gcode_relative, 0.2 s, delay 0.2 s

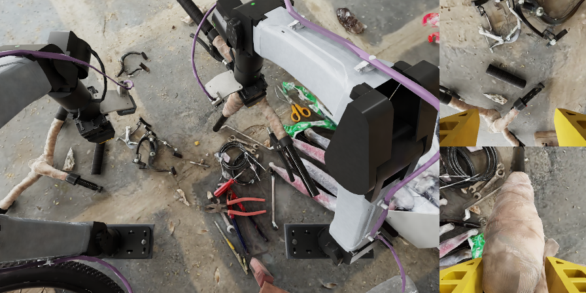R 369 -63 277, 3 -2 -100, 87 48 2, 43. L 287 300 265, -3 12 -99, -88 -47 -3, 55. Camera 84 0 799, 26 0 -97, 0 -100 0

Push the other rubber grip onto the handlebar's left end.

T1 G91 G1 X6.9 Y-0.3 Z-3.1 A1.1 B0.1 C-8.2 S0.2
T2 G91 G1 X1.3 Y13.9 Z-23.4 A0.0 B-1.1 C8.5 S54.3
